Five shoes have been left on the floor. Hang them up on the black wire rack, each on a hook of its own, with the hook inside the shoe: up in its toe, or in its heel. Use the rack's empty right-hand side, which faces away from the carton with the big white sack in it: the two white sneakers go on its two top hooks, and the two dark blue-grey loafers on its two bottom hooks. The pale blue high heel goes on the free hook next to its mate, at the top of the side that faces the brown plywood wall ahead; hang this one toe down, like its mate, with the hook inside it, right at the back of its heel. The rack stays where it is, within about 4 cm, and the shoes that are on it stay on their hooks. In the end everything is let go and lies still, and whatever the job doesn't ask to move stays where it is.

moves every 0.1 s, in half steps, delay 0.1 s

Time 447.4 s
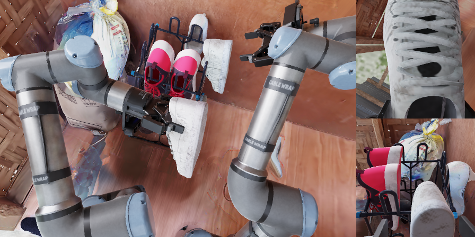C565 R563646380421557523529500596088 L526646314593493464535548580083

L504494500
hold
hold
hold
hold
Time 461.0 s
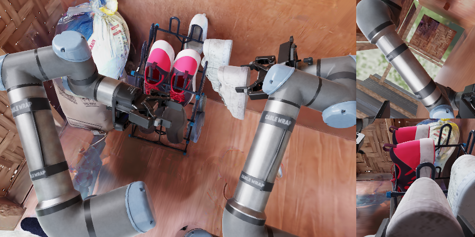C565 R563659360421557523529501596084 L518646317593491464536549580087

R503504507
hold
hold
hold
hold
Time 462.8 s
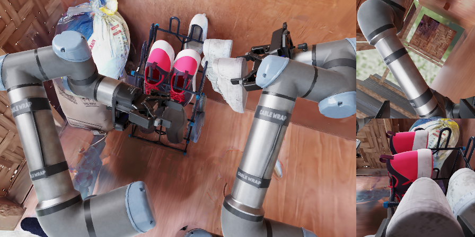C565 R557653363426563522529500596084 L518646317593491464536549580087

R463498510
R468502508
R471506504
R474510505
R476512504501500502490
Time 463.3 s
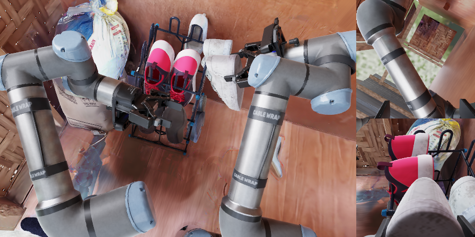C565 R552652364427564522529500596084 L518646317593491464536549580087

R480510505
R484512503
R486512502502500505490
R487514501501500506490
R489514500501500508490
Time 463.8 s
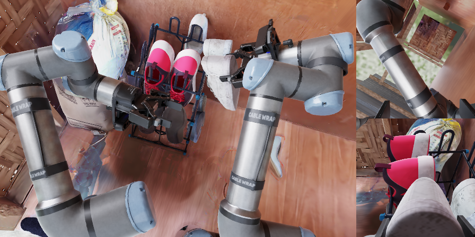C565 R549654365426564522529500596084 L518646317593491464536549580087

R491512500501500506490
R491512500503500507490
R493510499503500507490
R495510498503500507490
R496508500503500507490
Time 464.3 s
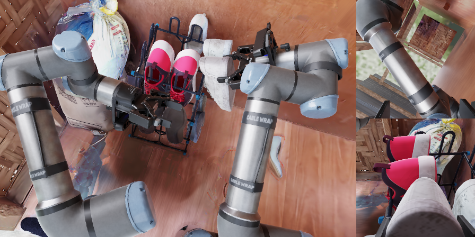C565 R548657365424561523529500596084 L518646317593491464536549580087

R496508500503500507490
R496506500502500505490
R497506499502500505490
R497506499501500506490
R497506499501500506490
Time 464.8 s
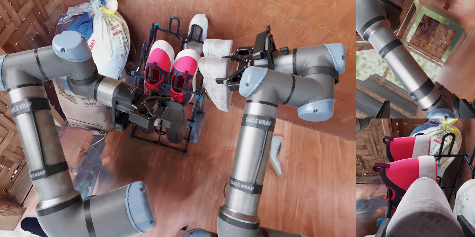C565 R547658366422558524529500596084 L518646317593491464536549580087

R497506499501500506490
R497506499502500505490
R497506499502500505490
R499506498503500507490
R499506498503500507490
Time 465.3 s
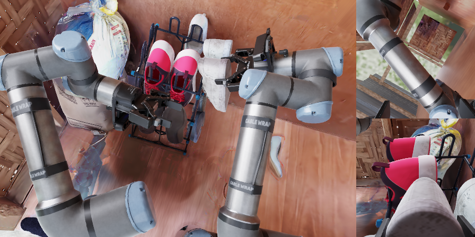C565 R547659366420555524529500596084 L518646317593491464536549580087

R499506498503500507490
R499504498
hold
hold
hold
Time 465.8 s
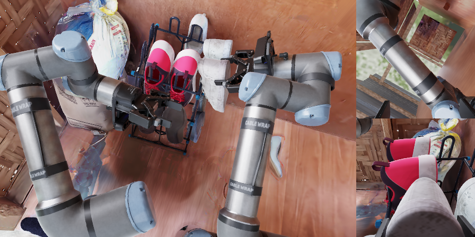C565 R547660366418552525529500596084 L518646317593491464536549580087

hold
hold
hold
hold
R500498500500500500514
hold
